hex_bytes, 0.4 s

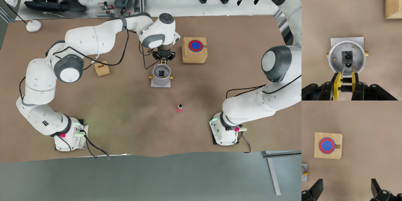R 517 651 808, 1 100 5, 100 -2 6, 87. L 88 919 623, 4 100 2, 100 -4 -7, 32. Camera 1160, 1 93 36, 100 -1 0

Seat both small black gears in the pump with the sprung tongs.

8008008008008008000117F57FD8B87FF7FF7F9FFF
